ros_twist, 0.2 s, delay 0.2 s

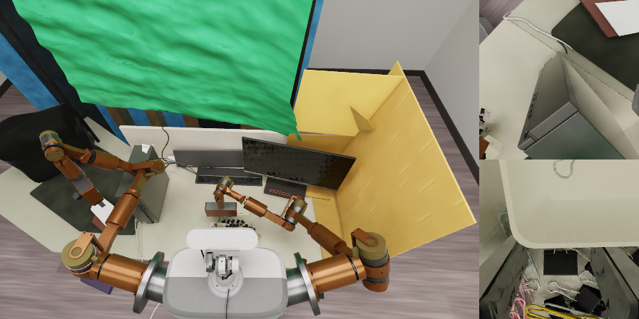R 350 65 28, 0 0 -100, -1 -100 0, 29. L 282 534 429, -3 3 -100, 70 71 0, 84. Camera -144 -50 1318, 56 2 -83, 0 -100 -2

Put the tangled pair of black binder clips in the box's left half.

right_twist: {linear: {x: -0.014, y: -0.004, z: -0.006}, angular: {x: 0.00, y: 0.00, z: 0.00}}
right_gripper: {position: 0.028}
left_twist: {linear: {x: 0.000, y: 0.000, z: 0.000}, angular: {x: 0.00, y: 0.00, z: 0.00}}
left_gripper: {position: 0.083}
